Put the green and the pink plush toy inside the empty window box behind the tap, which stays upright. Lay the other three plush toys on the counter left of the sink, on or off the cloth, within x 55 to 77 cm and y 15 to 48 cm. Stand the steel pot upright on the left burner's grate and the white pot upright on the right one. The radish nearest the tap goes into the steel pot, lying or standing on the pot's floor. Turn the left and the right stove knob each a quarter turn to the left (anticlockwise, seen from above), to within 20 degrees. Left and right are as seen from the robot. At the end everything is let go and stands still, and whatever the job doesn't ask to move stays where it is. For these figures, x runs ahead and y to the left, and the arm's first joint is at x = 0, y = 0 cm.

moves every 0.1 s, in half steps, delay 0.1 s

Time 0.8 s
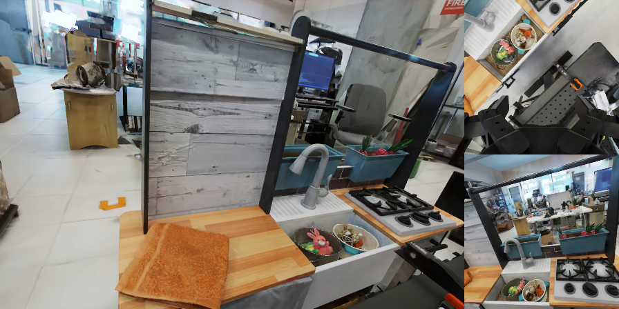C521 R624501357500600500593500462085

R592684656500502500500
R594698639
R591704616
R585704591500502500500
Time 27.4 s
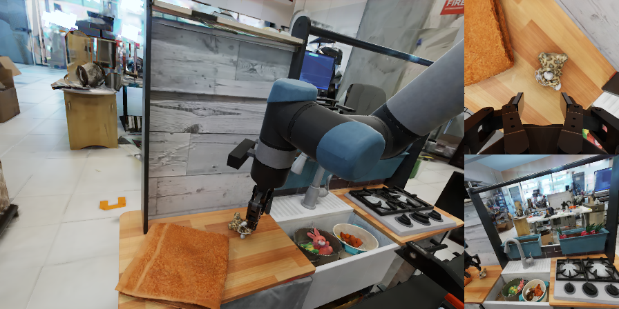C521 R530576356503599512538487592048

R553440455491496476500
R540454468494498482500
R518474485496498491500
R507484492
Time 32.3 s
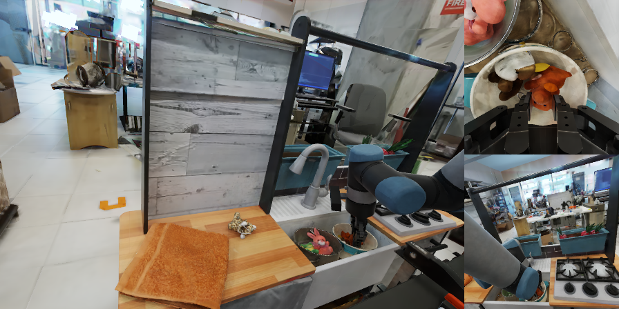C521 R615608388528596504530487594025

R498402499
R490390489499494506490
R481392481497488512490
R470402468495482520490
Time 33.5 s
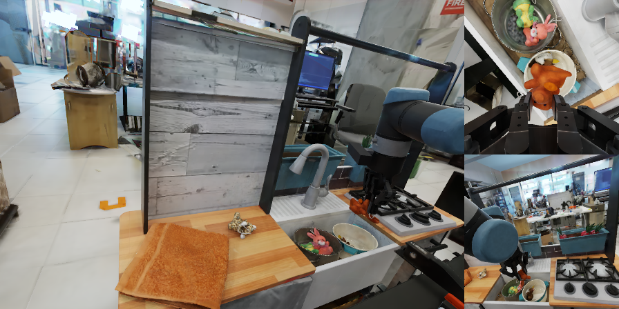C521 R607575380512599503517495598025

R475504499499498502490
R406512492500496504490
R314526476500494507490
R232538445501492510490
R189546407497490512490
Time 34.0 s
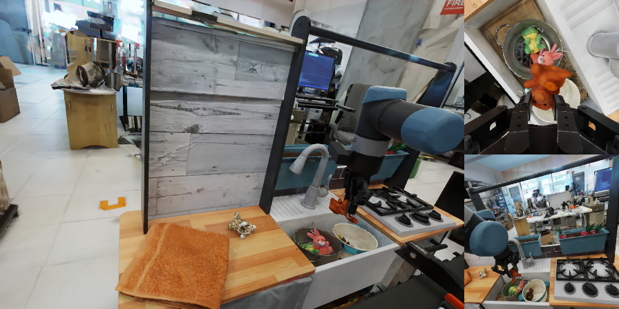C521 R579578376508600504514495599025

R293532428498492508490
R303534409496492507490
R302536387496492507490
R328532398496494507490
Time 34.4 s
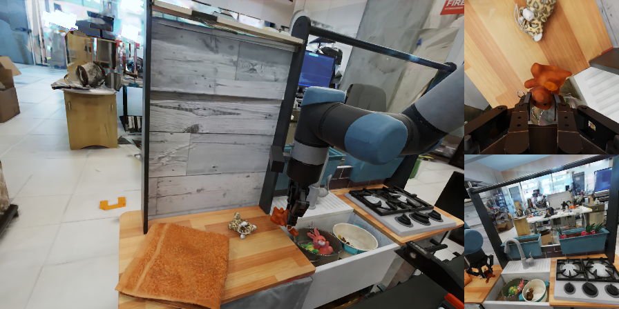C521 R537584359502600502509498600025

R375526413495496504490
R419518437
R433516448
R484508483
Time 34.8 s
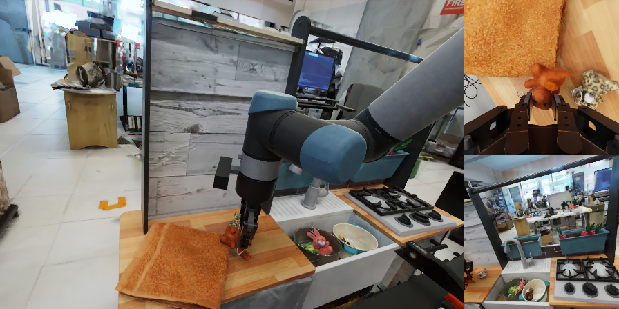C521 R519587346500600500507500600025

R499506497
R501506498
R501506498
R501506498
R500504500
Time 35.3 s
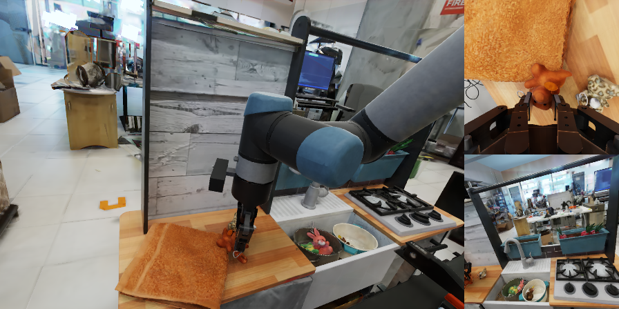C521 R519587346500600500507500600025

hold
hold
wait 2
R500500500500498500518
R500500500500498500518
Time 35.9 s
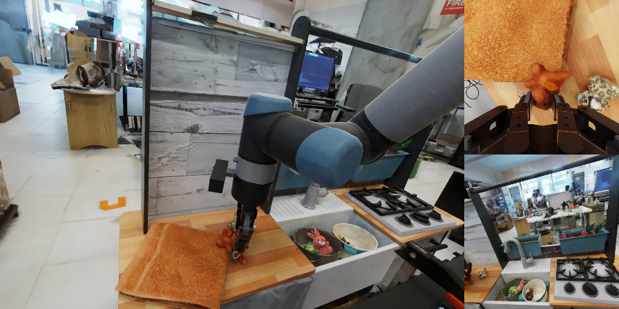C521 R519587346500600500507500600025

R500500500500500500518
R500500500500500500512
R501474498
R503450499
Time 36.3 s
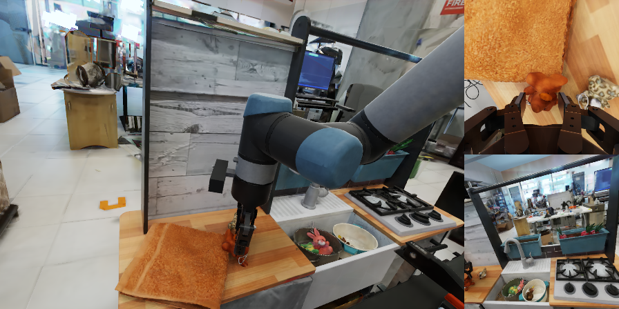C521 R519587346500600500506500600043

R533424496497506501500
R561414492492514502500
R590412491489520503500
R595418490489520503500
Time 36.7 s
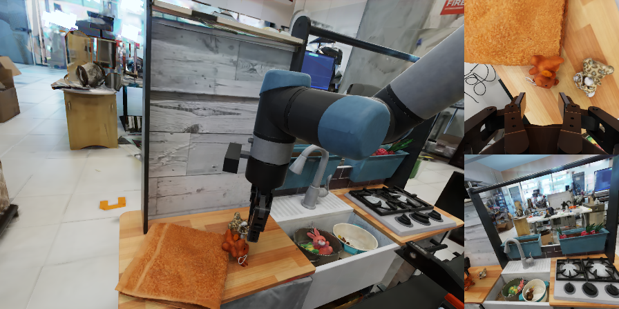C521 R527573344499600495513505599043

R600424490490520501500
R598424489490520501500
R577438493490516501500
R557454495495512501500
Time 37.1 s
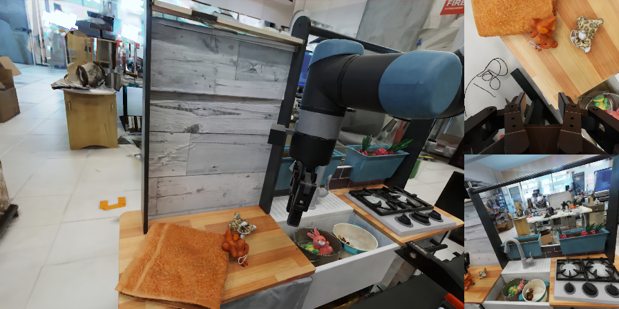C521 R545561342498599489525512596043

R529476499497506501500
R514486499
R503494499
R502494501
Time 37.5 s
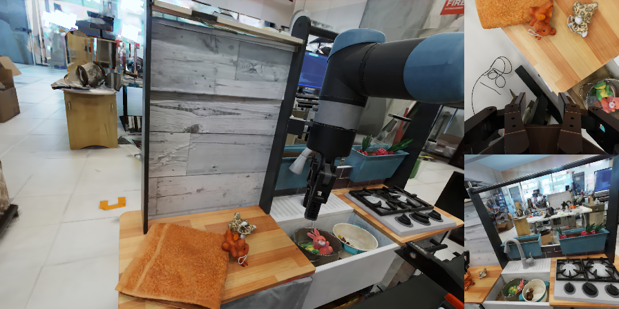C521 R548559342498599487527513595043

R502494501
R502494501
hold
hold
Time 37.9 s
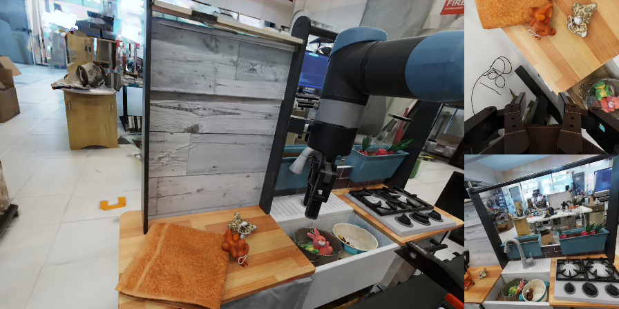C521 R548558342497599488527513595043

hold
hold
R522512522497504501500
R580544581489518498500
R663584643478534498500
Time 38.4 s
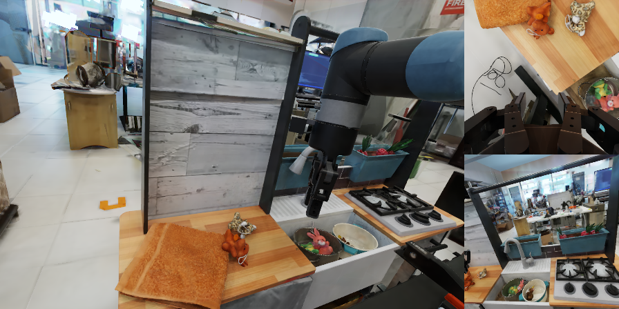C521 R553560347497599486530515594043

R736618674469546500500
R670586613480532502500
R679590590482532503500
R677586570481530505500
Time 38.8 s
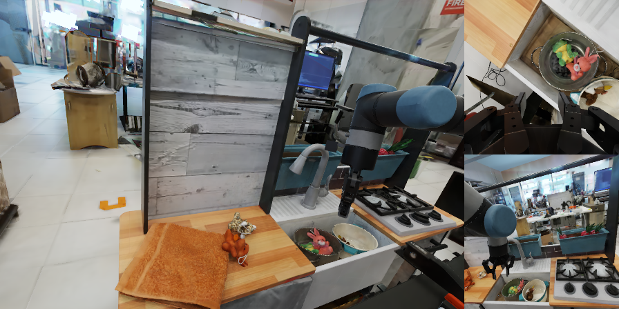C521 R586576370492596473550527582043

R684588567481530505500
R585544526491514504500
R520516505
R500506500
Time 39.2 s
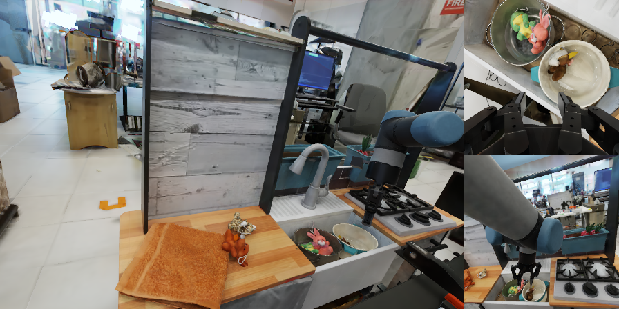C521 R609586379486593467560535572043

R500506500
R500506500
R500506500
R500504500
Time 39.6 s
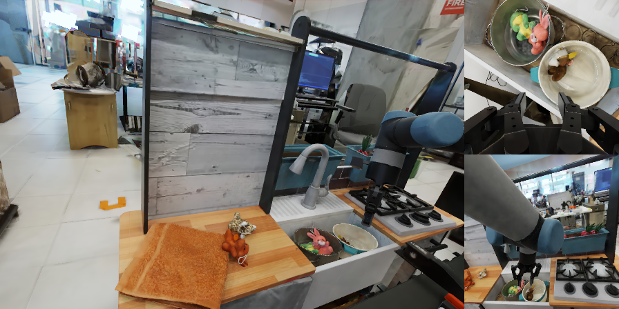C521 R609587379486593467560535572043

hold
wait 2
R499534506
R494610517
R491680523
